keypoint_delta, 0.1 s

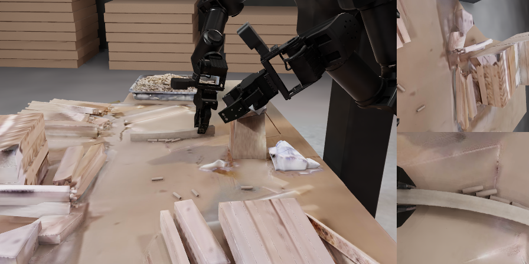R 8 551 1374, -17 98 -6, -35 0 94, 18. L 44 325 900, -81 58 8, 12 3 99, 107. Camera 580, 0 38 93, 100 0 0

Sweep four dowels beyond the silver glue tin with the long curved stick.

R501500486496499516506499481
